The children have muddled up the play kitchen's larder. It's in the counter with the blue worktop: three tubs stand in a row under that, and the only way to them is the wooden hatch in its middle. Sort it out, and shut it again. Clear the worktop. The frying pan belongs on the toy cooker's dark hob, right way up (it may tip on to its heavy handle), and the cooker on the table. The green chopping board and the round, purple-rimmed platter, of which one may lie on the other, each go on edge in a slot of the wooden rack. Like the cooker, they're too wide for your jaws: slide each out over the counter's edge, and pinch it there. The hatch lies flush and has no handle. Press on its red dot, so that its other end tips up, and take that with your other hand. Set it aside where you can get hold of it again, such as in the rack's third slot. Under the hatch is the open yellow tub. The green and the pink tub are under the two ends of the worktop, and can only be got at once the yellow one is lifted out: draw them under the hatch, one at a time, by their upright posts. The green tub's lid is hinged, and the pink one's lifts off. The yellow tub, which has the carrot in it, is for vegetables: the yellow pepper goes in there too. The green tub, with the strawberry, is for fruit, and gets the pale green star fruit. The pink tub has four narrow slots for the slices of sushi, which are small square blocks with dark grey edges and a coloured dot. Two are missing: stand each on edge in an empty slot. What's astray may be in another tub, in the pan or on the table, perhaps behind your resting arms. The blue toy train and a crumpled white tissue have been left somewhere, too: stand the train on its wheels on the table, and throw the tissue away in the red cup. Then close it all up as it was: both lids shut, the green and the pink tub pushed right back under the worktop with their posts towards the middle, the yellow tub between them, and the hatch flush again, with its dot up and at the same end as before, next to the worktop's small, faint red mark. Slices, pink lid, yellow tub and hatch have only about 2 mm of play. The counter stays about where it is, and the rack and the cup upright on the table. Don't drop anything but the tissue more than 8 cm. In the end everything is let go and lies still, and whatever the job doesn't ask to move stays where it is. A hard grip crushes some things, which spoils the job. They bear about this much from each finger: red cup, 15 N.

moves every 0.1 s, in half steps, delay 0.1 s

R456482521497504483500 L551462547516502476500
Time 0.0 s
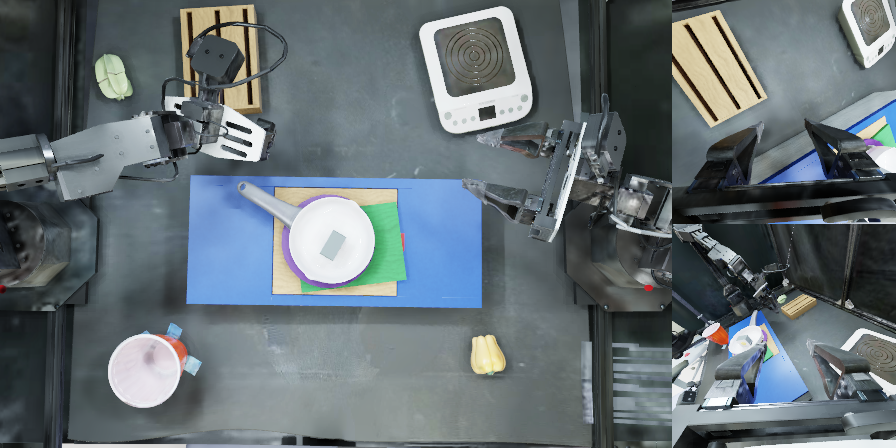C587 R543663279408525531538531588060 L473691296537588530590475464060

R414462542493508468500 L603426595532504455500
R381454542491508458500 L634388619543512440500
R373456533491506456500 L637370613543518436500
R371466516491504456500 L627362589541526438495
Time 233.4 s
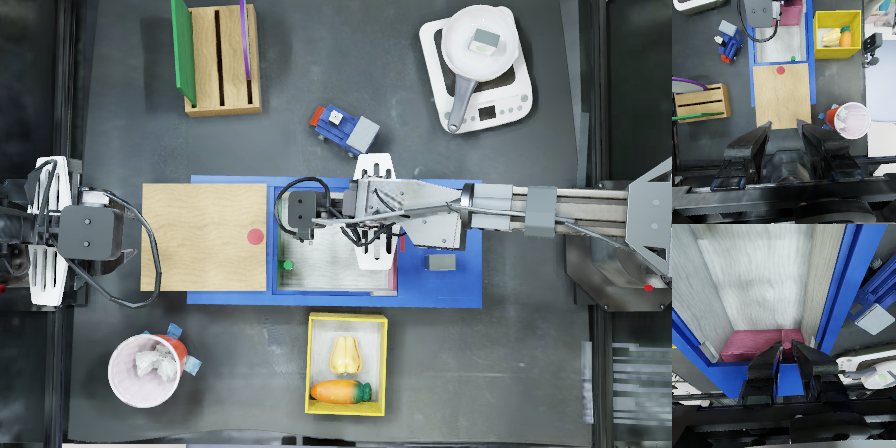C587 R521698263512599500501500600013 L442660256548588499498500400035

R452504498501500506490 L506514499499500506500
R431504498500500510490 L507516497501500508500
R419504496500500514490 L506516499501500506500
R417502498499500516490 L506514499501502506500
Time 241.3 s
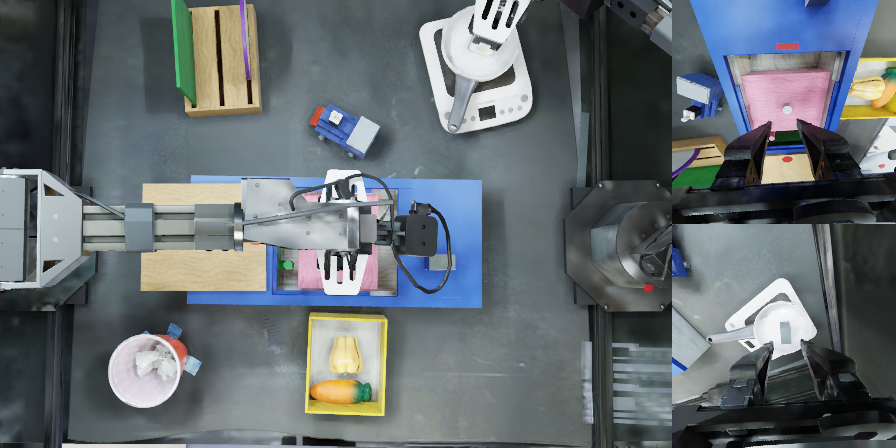C587 R557688332499600501535499594039 L502686256499600499498499400035

R507512495 L508502491
R507508495 L508502491
R507508495 L508502491
R507508495 L508502491
R507508495 L508502489
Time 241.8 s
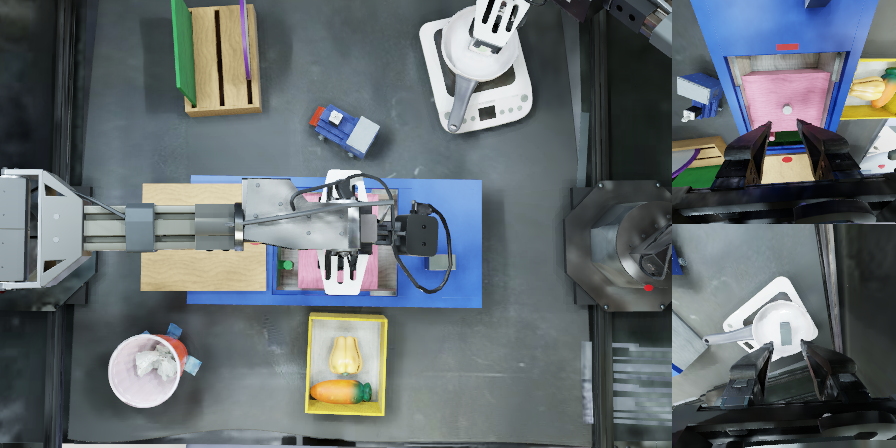C587 R558689331499600502535499594039 L502686256499600499498499400035

R507508495 L506502491
R507508495 L503502492
R507508495
R509508495
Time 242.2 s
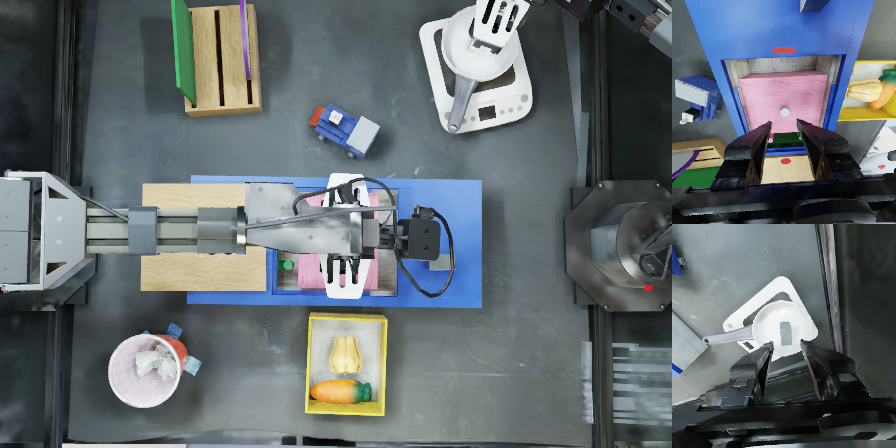C587 R558689331499600502535499594039 L503687255499600499498499400035

R507508495
R507506495
R507506497
R507508497
R507506497
R507506497
R507508495
R505506495
R505506497
R505506497
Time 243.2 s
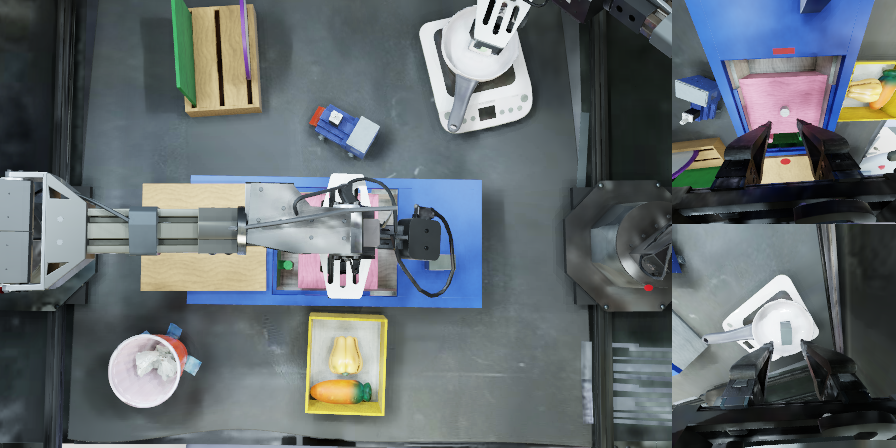C587 R558690331500600501535499594039 L503687255500600499498499400035

R504504499
R502504498
R502504498
R502504498
R502504498 L500506500
R502504498 L498512498
R502504498 L496518499
R502504498 L492522499
R502504498 L490526498
R502504498 L490526498
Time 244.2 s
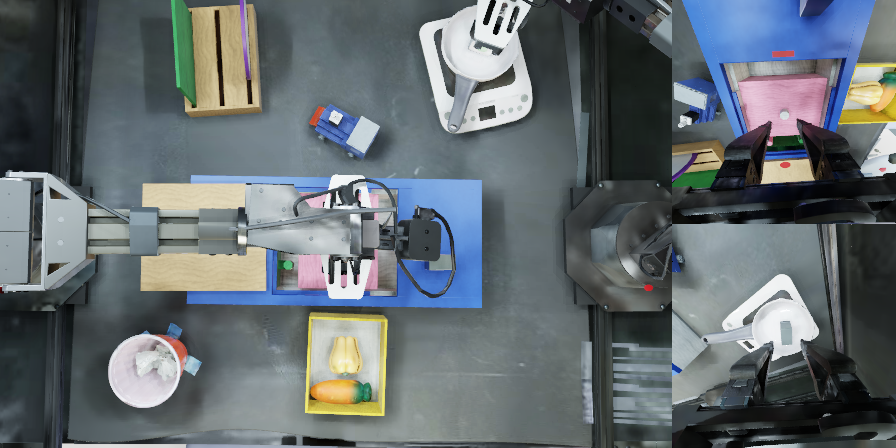C587 R558690331500600501535499594039 L504688255501600499498499400035

R502504498 L490524498
R502504498 L492524501
R502504498 L492528501
R502504498 L492528501
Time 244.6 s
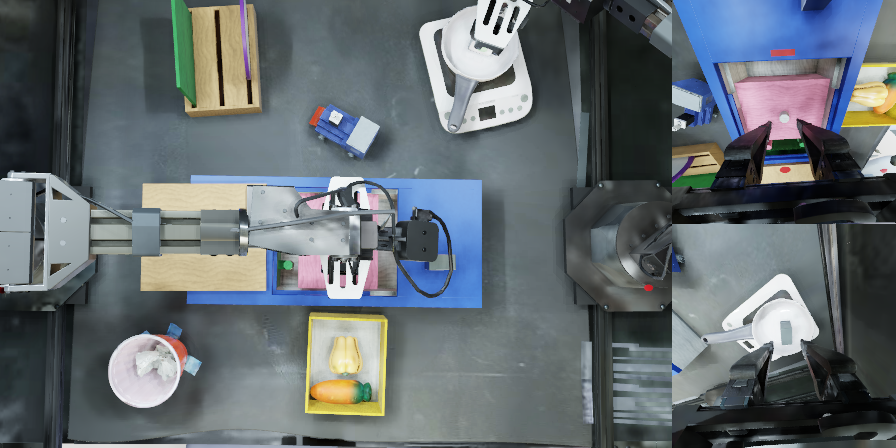C587 R558690331500600501535499594039 L504691255501600499498499400035

R502504498 L492528501
L492524501
L490528500
L490528500
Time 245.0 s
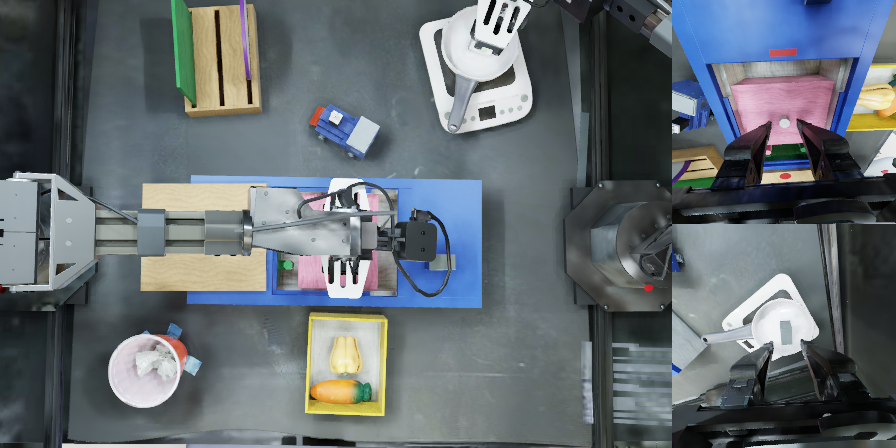C587 R558690331500600501535499594039 L504694255501600499498499400035

L490528500
L492526501
L489528502
L500500500500500500500
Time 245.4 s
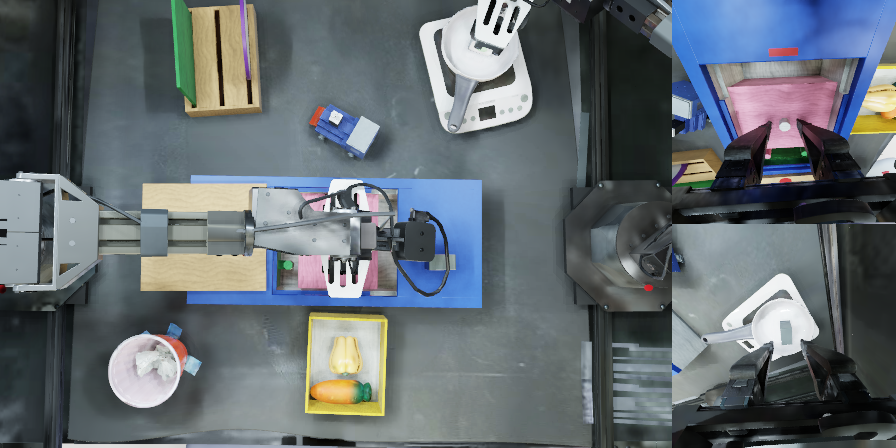C587 R558690331500600501535499594039 L504696255501600499498499400035

L500500500
L500500502
hold
hold
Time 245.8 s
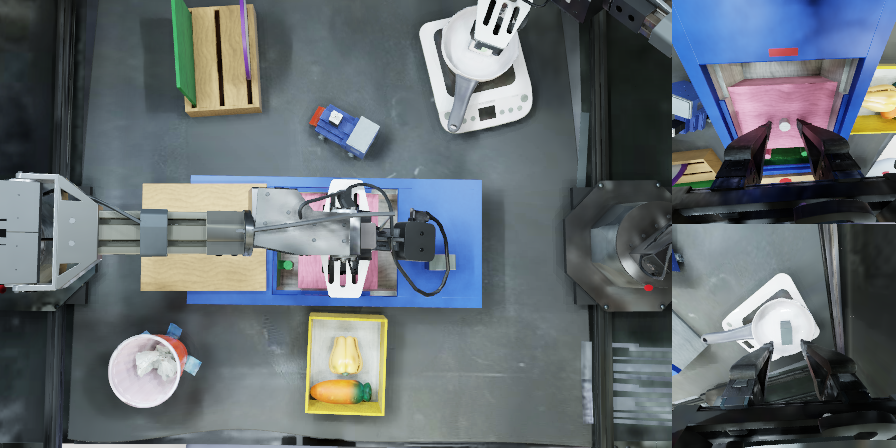C587 R558690331500600500535500594039 L504696255501600499498499400035

L498504502
L493506503501502504500
L494504501502502502466
L496506501502502502466
L500500500500500500480
L500500500500500500486
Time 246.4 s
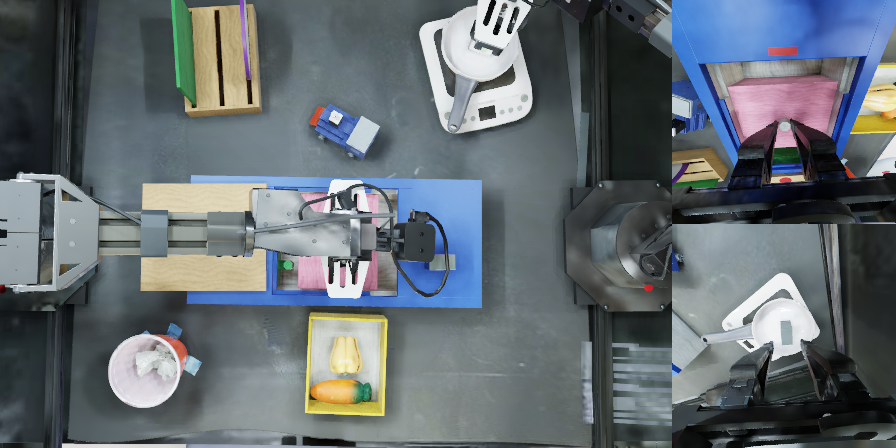C587 R559690331500600500535500594039 L504696255501600499498499400015

L500500500500500500486
L500500500500500500486
L500496502
L500488500
L500488500
L498486500
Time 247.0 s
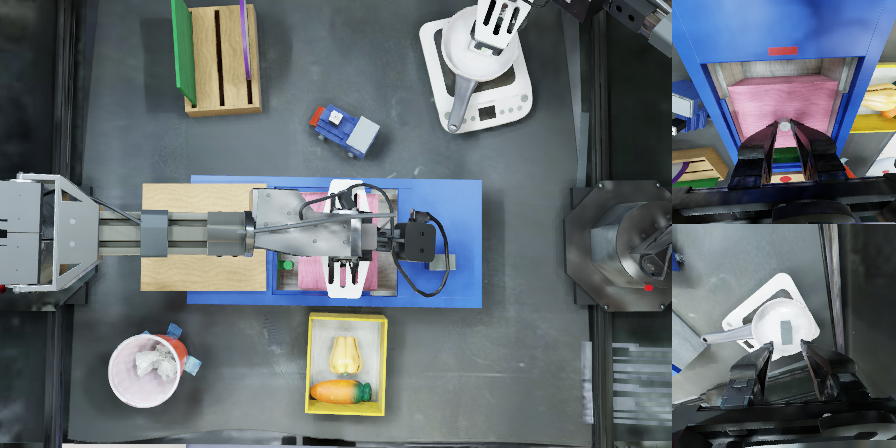C587 R559690331500600500535500594039 L504695255500600499498499400015

L500480500
L502478500
L502476500
L500476500
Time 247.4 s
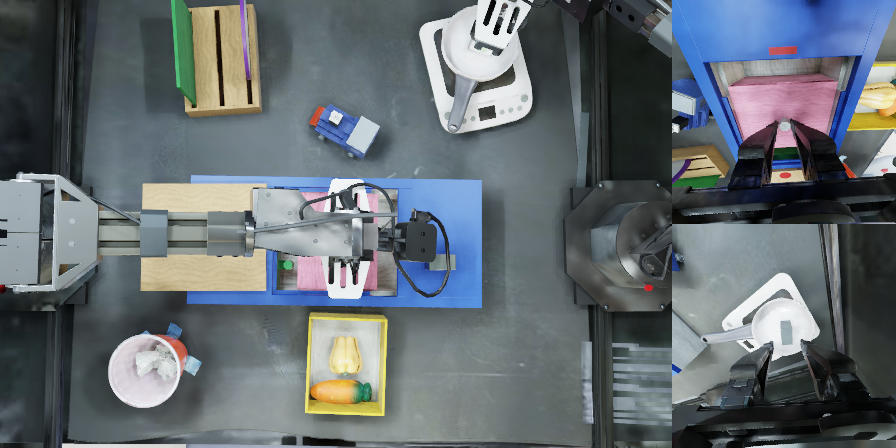C587 R559690331500600500535500594039 L503694255499600499498499400015

L500476500
L502472498
L502468500500500498490
L502468500
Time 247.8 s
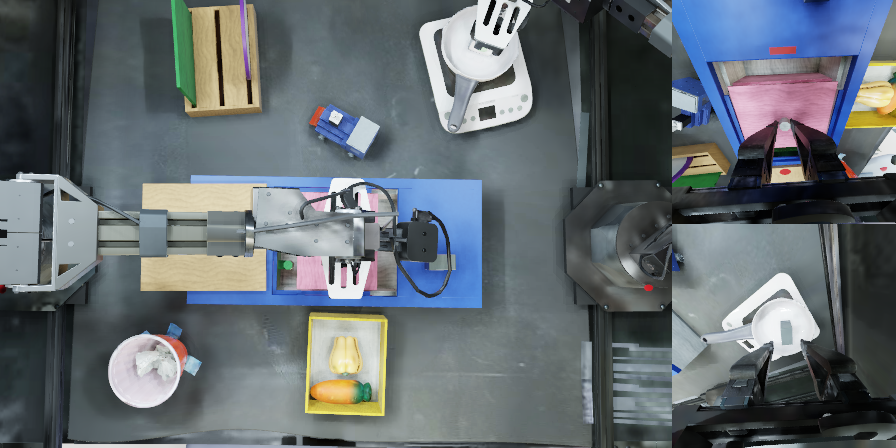C587 R559690331500600500535500594039 L503692255499600499498499400015

L502468500
L502468500
L502470498
L500470498
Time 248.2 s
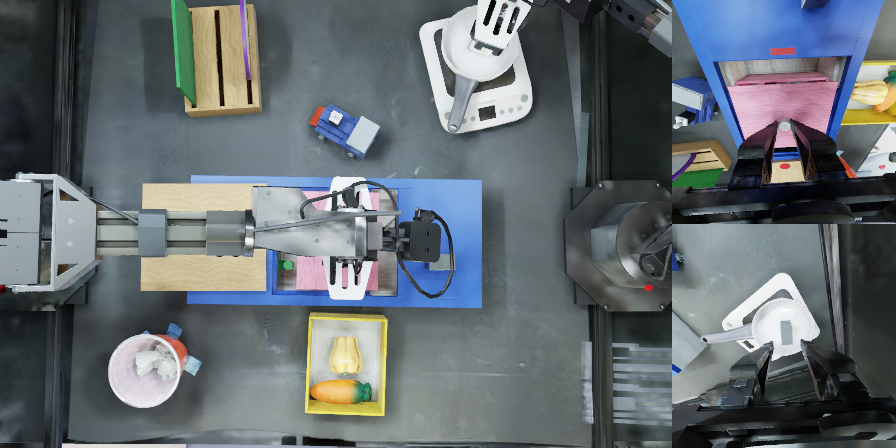C587 R559690331500600500535500594039 L503689255498600499498499400015

L500468498
L502468500
L502470498
L502474500
